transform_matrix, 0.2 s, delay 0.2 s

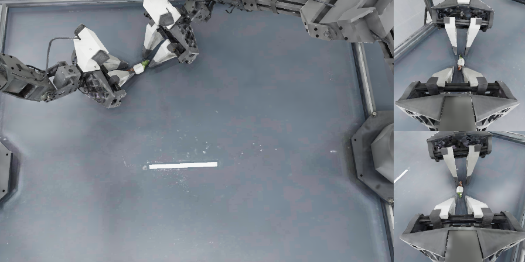R 258 70 19, -42 67 -62, 85 52 -1, 24. L 228 131 17, 43 -65 -63, -83 -56 1, 24. Camera -147 -23 798, 28 -1 -96, -4 -100 0
right matrix: -0.313 0.854 -0.417 0.258 0.531 0.521 0.668 0.070 0.787 -0.013 -0.616 0.019; gripper: 0.024
left matrix: 0.359 -0.827 0.432 0.228 -0.514 -0.562 -0.648 0.131 0.779 0.010 -0.627 0.017; gripper: 0.024

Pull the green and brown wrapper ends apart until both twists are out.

right matrix: -0.312 0.853 -0.417 0.258 0.532 0.521 0.668 0.070 0.787 -0.014 -0.617 0.018; gripper: 0.014
left matrix: 0.352 -0.834 0.426 0.224 -0.526 -0.552 -0.647 0.129 0.775 0.004 -0.633 0.017; gripper: 0.014
